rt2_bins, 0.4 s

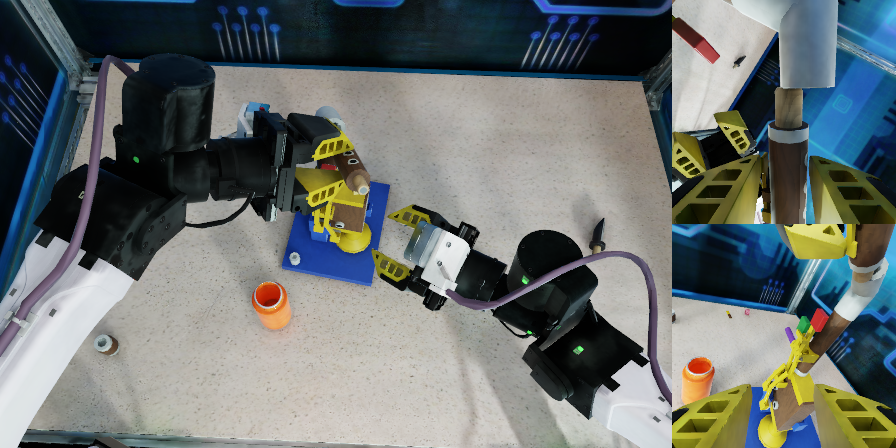R 282 -23 267, 50 85 -17, 82 -40 41, 39. L 322 38 366, 34 -87 -37, 54 -14 83, 30. Camera 34 34 826, 43 1 -90, 4 -100 1

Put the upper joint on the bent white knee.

0 128 128 128 128 128 128 149 128 128 128 128 128 128 255
